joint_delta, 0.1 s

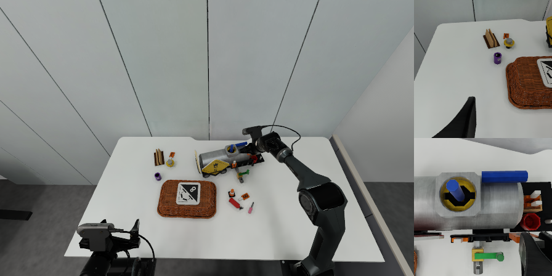R joints 18 111 -91 -10 44 8, 478 -173 208, 48 11 -87, 24 -97 1, 9. L joints 1 1 -31 0 63 1, 110 316 311, 86 4 -52, 2 -100 -5, 100. Camera -60 24 955, 63 2 -77, 1 -100 -2

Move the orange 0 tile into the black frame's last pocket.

R480528523518476469491
